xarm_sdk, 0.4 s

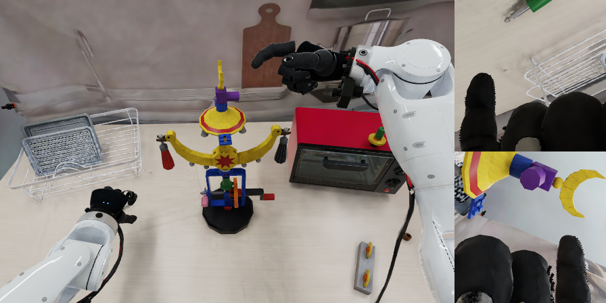R 507 -85 470, -54 79 30, -71 -61 35, 52, tips -23 -121 197, -14 -193 196, -4 -127 90, 6 -125 86, 10 -127 69. L 456 278 91, 21 -14 -97, 93 32 15, 31, tips -29 138 190, -22 173 183, -11 134 94, -1 132 80, 10 126 67. Camera 95 -10 697, 69 2 -72, 0 -100 -3
right.set_servo_cartesian([506.9, -84.6, 470.2, 49.9, 62.6, 177.3])
right.set_gripper_position(493)
right.move_thumb(-23.2, -121.3, 197.4)
right.move_index(-14.1, -192.9, 195.7)
right.move_middle(-3.7, -127.0, 90.3)
right.move_ring(6.4, -125.3, 85.9)
right.move_little(10.3, -126.6, 69.4)
left.set_servo_cartesian([455.5, 277.7, 90.7, 171.0, 11.3, 107.4])
left.set_gripper_position(293)
left.move_thumb(-28.5, 137.7, 190.2)
left.move_index(-21.9, 172.9, 182.8)
left.move_middle(-11.0, 134.0, 94.4)
left.move_ring(-1.3, 131.7, 79.6)
left.move_little(9.9, 125.5, 67.0)

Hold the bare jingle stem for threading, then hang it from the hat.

right.set_servo_cartesian([506.8, -84.4, 469.9, 49.9, 62.6, 177.3])
right.set_gripper_position(508)
right.move_thumb(-22.8, -121.3, 197.4)
right.move_index(-13.6, -192.4, 195.6)
right.move_middle(-3.8, -127.0, 90.2)
right.move_ring(6.3, -125.3, 85.8)
left.set_servo_cartesian([464.8, 301.3, 60.4, 174.8, 12.6, 109.5])
left.set_gripper_position(315)
left.move_thumb(-28.4, 137.8, 190.1)
left.move_index(-21.8, 172.7, 182.8)
left.move_ring(-1.4, 131.8, 79.4)
